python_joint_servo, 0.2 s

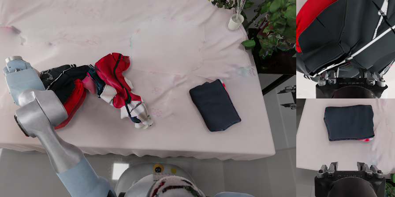R joints -59 -39 23 85 38 24 -69, 439 -507 340, 25 7 -96, 93 27 27, 49. L joints 109 64 3 -63 10 -39 -23, 559 632 167, 30 15 -94, -44 90 0, 51. Camera 122 59 1127, 35 1 -94, 4 -100 0
right.servo_j([-1.034, -0.686, 0.409, 1.481, 0.672, 0.424, -1.210])
right.gripper.move(0.049)
left.servo_j([1.899, 1.126, 0.054, -1.094, 0.171, -0.683, -0.395])
left.gripper.move(0.051)

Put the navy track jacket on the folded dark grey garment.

right.gripper.move(0.050)
left.servo_j([1.924, 1.137, 0.074, -1.084, 0.149, -0.675, -0.416])
left.gripper.move(0.050)
